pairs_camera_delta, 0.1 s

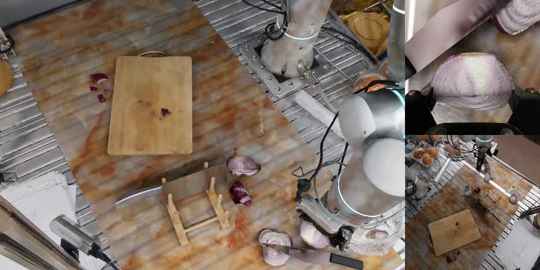R 284 241 984, -4 45 89, -71 -64 29, 77. Camera 999, 4 -45 -89

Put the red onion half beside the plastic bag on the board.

position x=+1 y=-5 z=-14 rotation rx=-0.3 ry=+0.0 rz=+0.0 grip=-22
